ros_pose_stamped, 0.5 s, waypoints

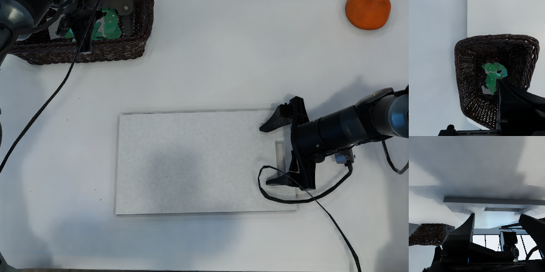R 254 -89 26, -6 66 -75, -100 -9 0, 95. L 481 225 131, 39 -6 -92, -92 -10 -38, 1. Camera 4 -4 851, 32 4 -95, 3 -100 -3
right_pose: {position: {x: 0.2540, y: -0.0894, z: 0.0257}, orientation: {x: -0.689, y: 0.632, z: 0.263, w: 0.241}}
right_gripper: {position: 0.0950}
left_pose: {position: {x: 0.4812, y: 0.2251, z: 0.1309}, orientation: {x: -0.724, y: 0.660, z: -0.166, w: 0.113}}
left_gripper: {position: 0.0014}

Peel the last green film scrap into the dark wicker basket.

right_pose: {position: {x: 0.2457, y: -0.1059, z: 0.0021}, orientation: {x: -0.686, y: 0.655, z: 0.244, w: 0.202}}
right_gripper: {position: 0.0946}
left_pose: {position: {x: 0.4862, y: 0.2259, z: 0.1369}, orientation: {x: -0.724, y: 0.657, z: -0.174, w: 0.122}}
left_gripper: {position: 0.0000}
